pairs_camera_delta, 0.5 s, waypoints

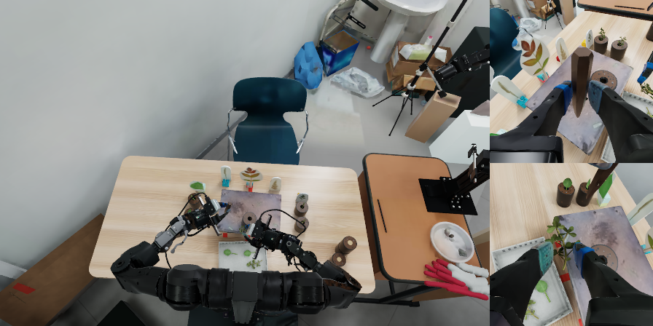R 1 257 1129, -77 -11 63, 37 -88 30, 20. L -67 171 1124, 77 -24 59, 50 80 -33, 17. Camera 1309, 2 -52 -85

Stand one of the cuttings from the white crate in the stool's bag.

R: position x=+23 y=-33 z=+10 rotation rx=+5.9 ry=-13.3 rz=+20.1 grip=-2 | L: position x=+0 y=+0 z=+0 grip=-17
